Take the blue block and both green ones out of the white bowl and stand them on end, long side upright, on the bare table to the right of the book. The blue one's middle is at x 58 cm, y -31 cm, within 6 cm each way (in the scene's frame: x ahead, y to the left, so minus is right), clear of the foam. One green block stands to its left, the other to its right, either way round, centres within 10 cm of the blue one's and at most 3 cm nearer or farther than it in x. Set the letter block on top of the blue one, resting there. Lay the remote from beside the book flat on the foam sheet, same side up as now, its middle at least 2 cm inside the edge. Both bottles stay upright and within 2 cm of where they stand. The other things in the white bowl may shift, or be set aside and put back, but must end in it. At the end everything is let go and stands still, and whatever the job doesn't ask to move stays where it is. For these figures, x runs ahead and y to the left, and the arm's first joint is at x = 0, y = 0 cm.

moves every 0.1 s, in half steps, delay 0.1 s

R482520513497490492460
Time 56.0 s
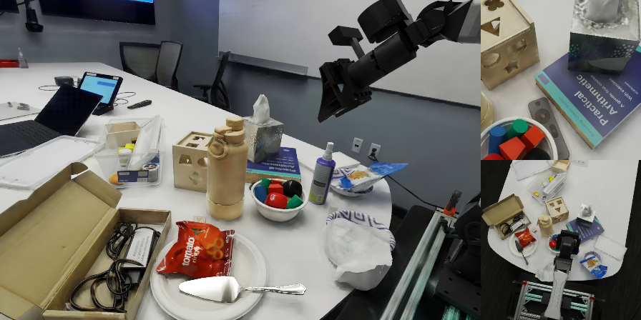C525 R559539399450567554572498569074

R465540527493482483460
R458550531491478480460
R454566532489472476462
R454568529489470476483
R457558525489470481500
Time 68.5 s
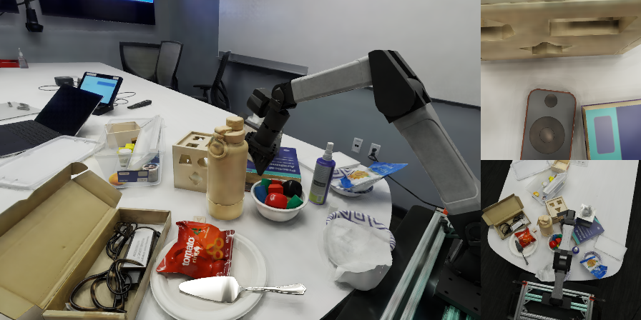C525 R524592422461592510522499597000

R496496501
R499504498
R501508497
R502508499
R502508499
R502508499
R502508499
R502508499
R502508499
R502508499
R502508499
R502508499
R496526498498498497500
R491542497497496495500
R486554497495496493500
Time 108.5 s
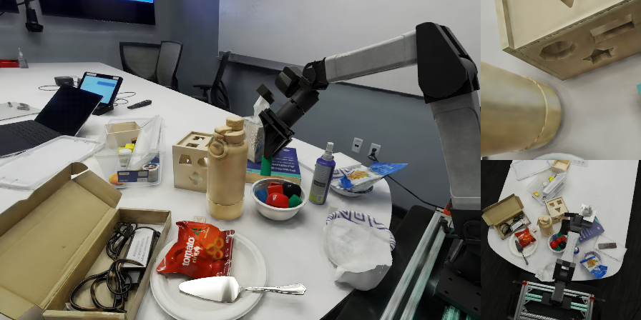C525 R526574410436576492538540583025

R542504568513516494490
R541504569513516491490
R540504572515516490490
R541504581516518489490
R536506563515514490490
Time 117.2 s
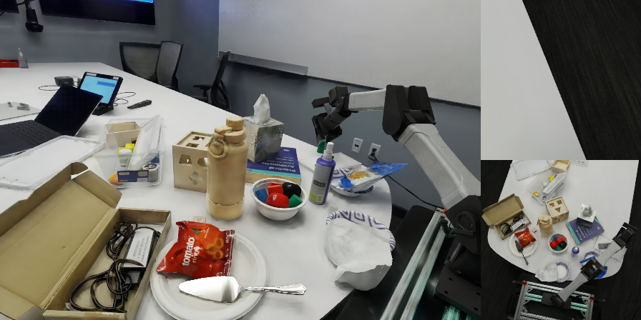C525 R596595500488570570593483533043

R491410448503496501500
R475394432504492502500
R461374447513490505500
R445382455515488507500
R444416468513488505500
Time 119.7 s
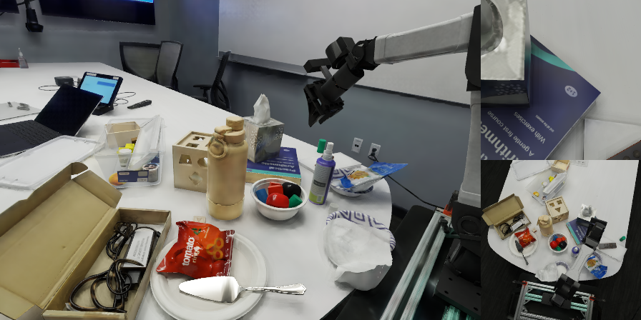C525 R566557443467575558581492557043

R472470427494494502500
R475472422493494500500
R471472413492492498500
R476474427494494499500
R478476425493494497500
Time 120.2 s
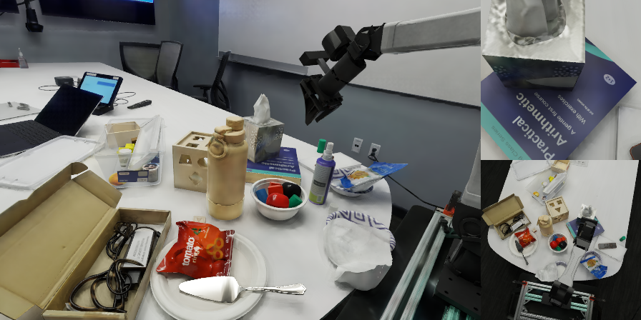C525 R559552430463576553577494563043

R483482422491496497500
R482484410489494495500
R485486423491494497500
R489490420491494497500
R492496418492494496500
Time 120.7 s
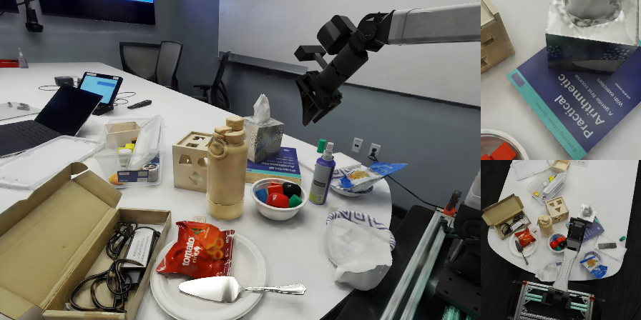C525 R553548415460579546572497569043

R492502408489494495500
R491500421492494496500
R496510427492496496500
R503524430492498496500
R505536419492496496500
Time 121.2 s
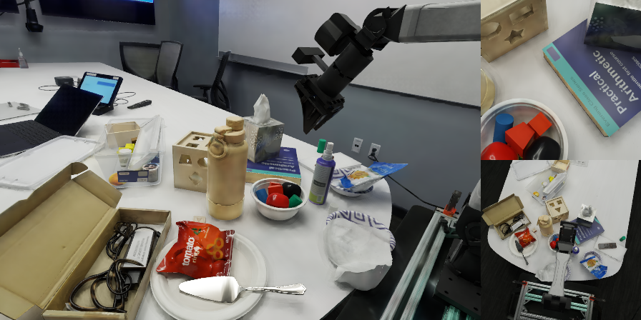C525 R551551400460583539568499573043

R502526436495496496500
R501530448
R503538459501500502500
R507552454501500502500
R501538466
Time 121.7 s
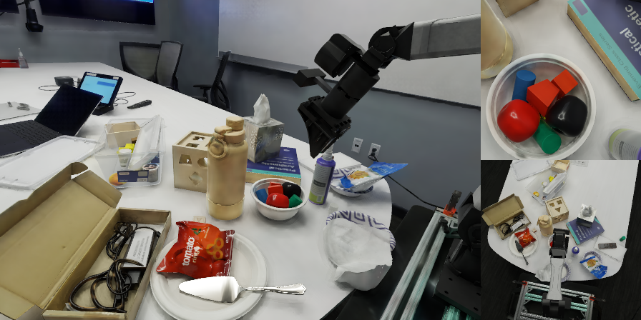C525 R555562386464588532565499576043

R493528476505500507500
R488518486507500510500
R488516489507500510500
R489514488506500508500
R487510492506500508500
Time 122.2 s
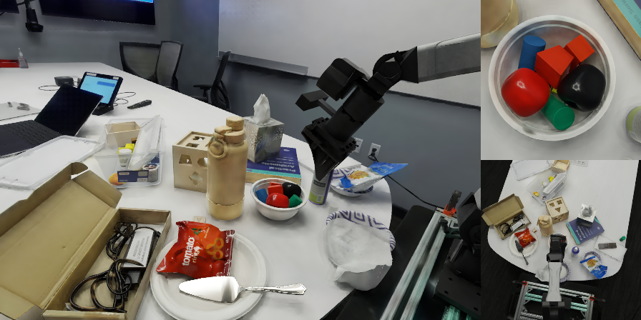C525 R556569380465589530564499576043

R487506495506500508500
R488502496506500508500
R489502498506500508500
R489502495506500508500
R489502495505500507500
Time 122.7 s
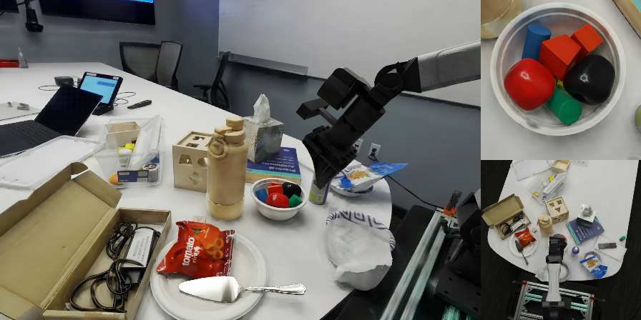C525 R557573378464589530564500577043

R489498498505500507500
R488494501506500505500
R488492504506500505500
R488490504505500507500
R489490502505500507500
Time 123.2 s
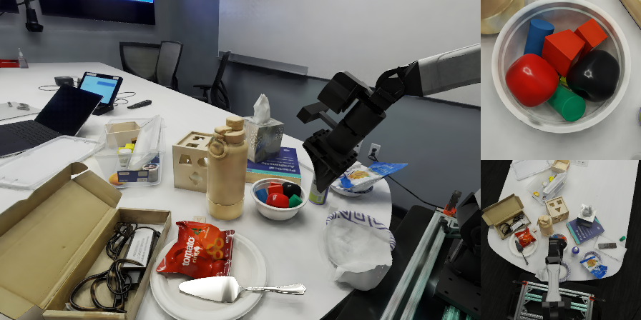C525 R557574377464589530564500577043

R489490502505500507500
R492492503503500505500
R494494502
hold
hold
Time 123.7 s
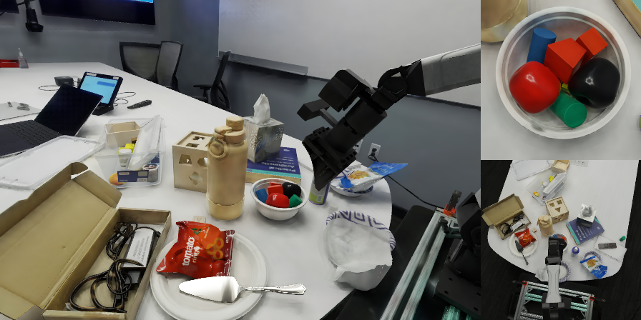C525 R556573377462587531564500577043

hold
R482496522489494498509
R463490545476486497509
R464490542479486498505
R459488546472480498500
R465490537465474495500
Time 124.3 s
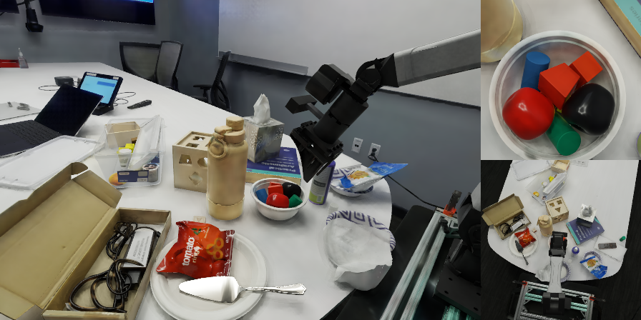C525 R550572386462589525563505578051

R467494526469476494500
R473500531466476497484
R478502525461472496484
R472506537452470501495
R477514540453472506507
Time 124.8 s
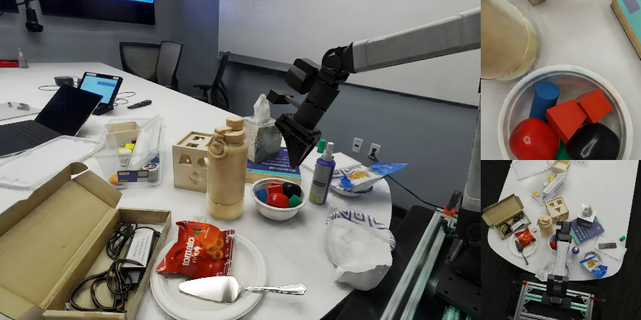C525 R540570398460592504553519583038

R496514512461478503500
R499512503460478506500
R498508501461480507500
R490506510464482511500
R498508504471488508500
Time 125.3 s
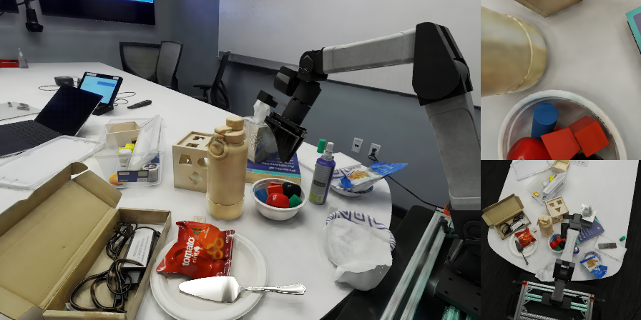C525 R537573405458589485545535582035

R499508491475490503500
R493506483478492500500
R484508487482494498500
R484512487482494498500
R483512485483494497500
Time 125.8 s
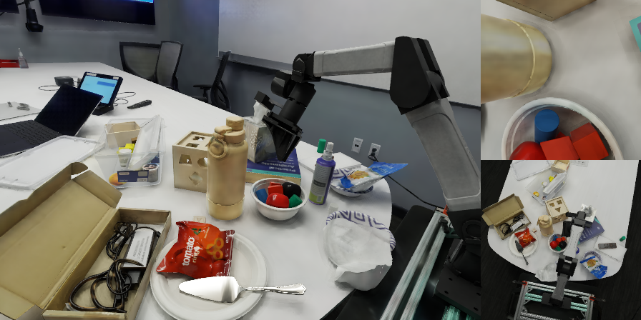C525 R536574407457587476543543580035

R484514484483494497500
R485512486483496497500
R491510487484496499500
R495508486487498499500
R500506486488498501500
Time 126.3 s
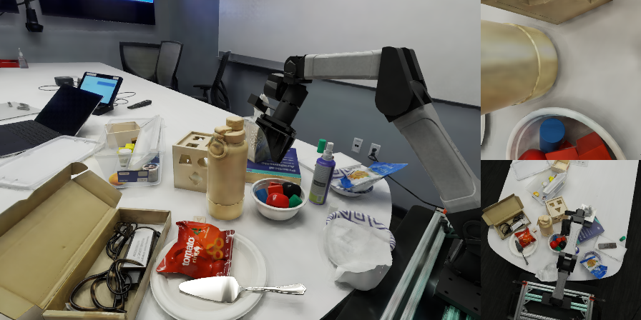C525 R533575407459587472542545579035

R499506488490498500500
R499506488490498500500
R499506488490498500500
R499508491491498501500
R499506496
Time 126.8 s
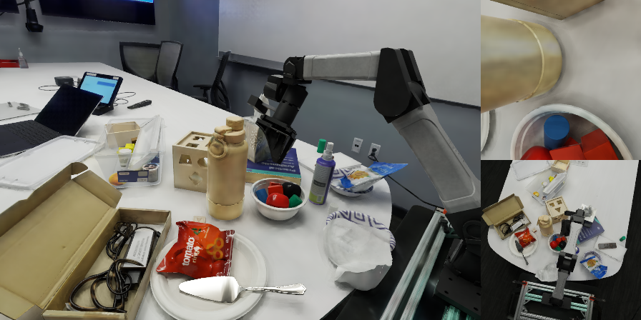C525 R533575405459586469542548577035

hold
hold
hold
R501500504
hold
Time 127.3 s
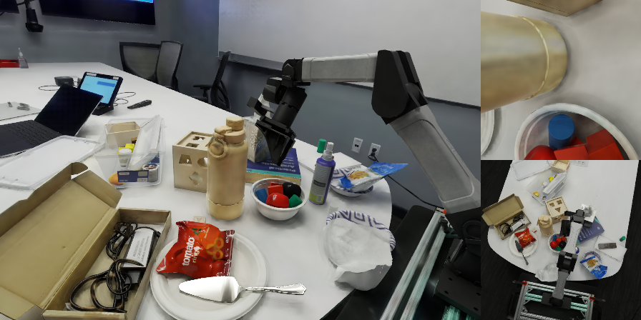C525 R533576405459585467541550576035

hold
R487518502502502496500
R477532501
R471542503503502493500
R469544504503502493500
R477528506505502494500
R483520504507504495500
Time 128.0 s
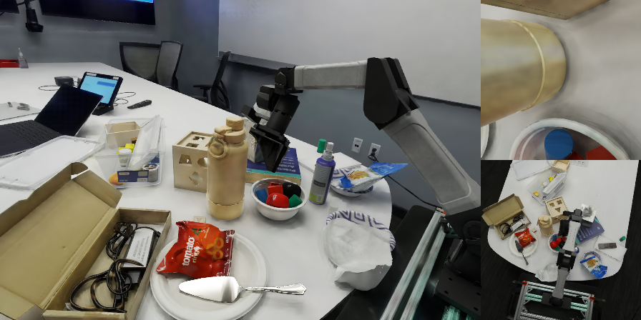C525 R528582404461585465541550576035

R488514504508506497500
R487516502509506499500
R489518498508504497500
R489512495509504499500
R486506497512504499500
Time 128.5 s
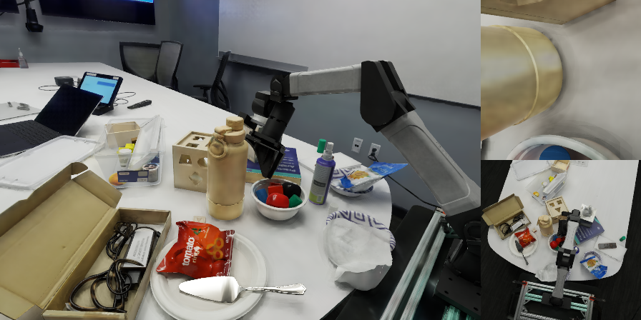C525 R526586403461585466542550576035

R489504498510504500500
R491490504511504502500
R493482507511504502500
R496480508511504502500
R499478506510504500500
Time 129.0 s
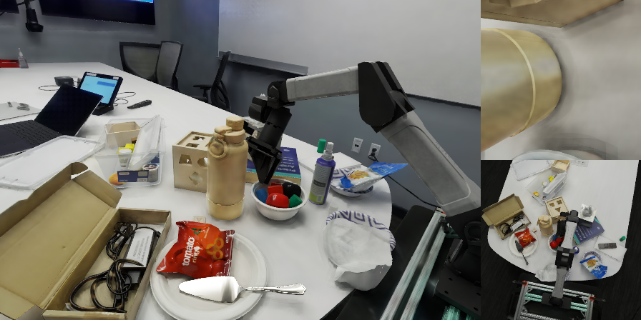C525 R525589402461586466542549576035

R501478504510504500500
R501478504509504499500
R501478504507502500500
R498486504
R498494501
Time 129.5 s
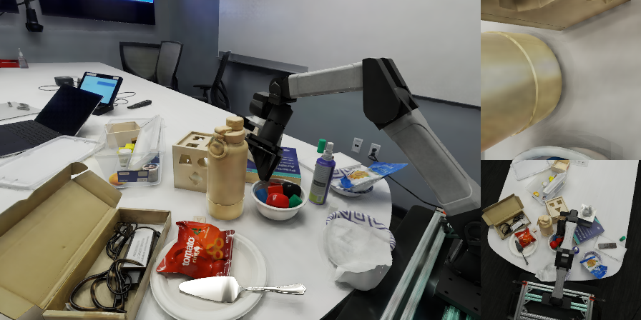C525 R525587402461587470543546578035

hold
hold
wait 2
R499504498
R497510495
R495514493
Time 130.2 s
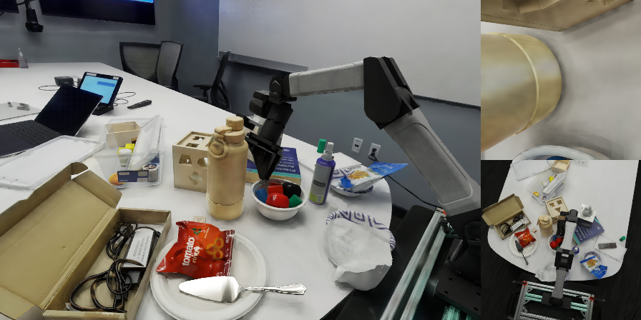C525 R525587403461587470543546578035

R498518489
R499518488
R500516490
R499512491
R497512492
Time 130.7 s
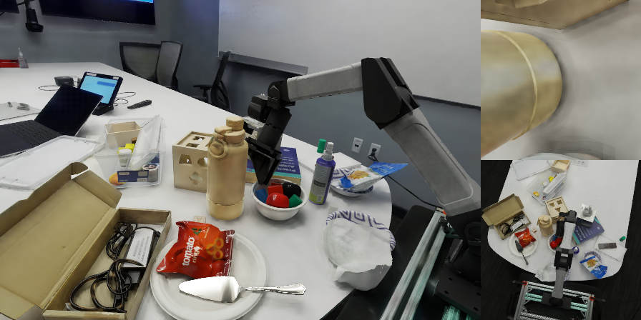C525 R525590401461587470543546578035

R497512492
R497512492
R499514491
R500514493
R499514491
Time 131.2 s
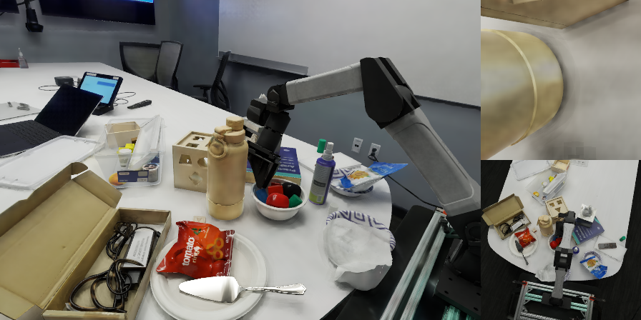C525 R524592399461587470543546578035

R499512491
R499514491
R499512491
R501510494
R502506496
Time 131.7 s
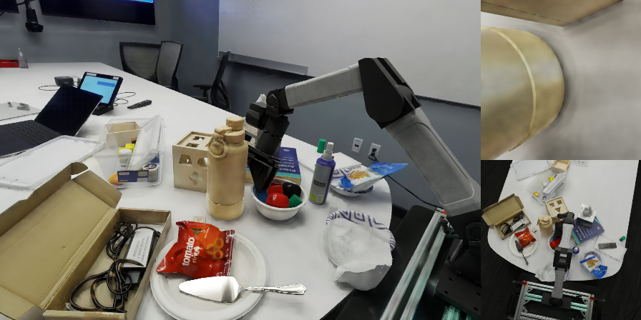C525 R523594398461587470543546578035

R503504498
R503504498
R503504498
R503504498
R503504498
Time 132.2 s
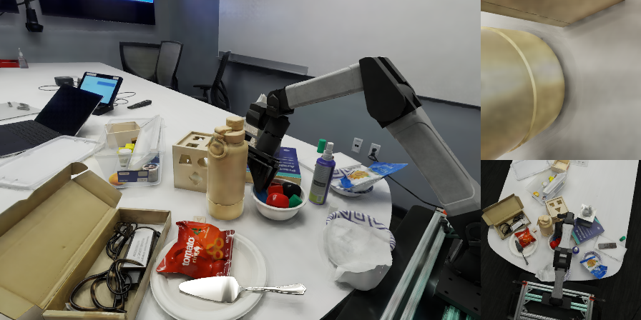C525 R523594398461587470543546578035

R503504498
R502504496
R503504498
R500500500500500500500
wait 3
R500500500500500500482
R500500500500500500482
R500500500500500500490
R500500500500500500492
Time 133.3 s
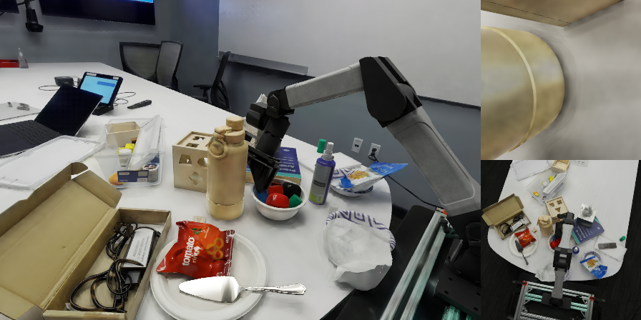C525 R523594398460587470543546578025

R500500500500500500492
R500500500500500500492
R495488511
R490478521
R484460530
R484454533
R494446512495500496490
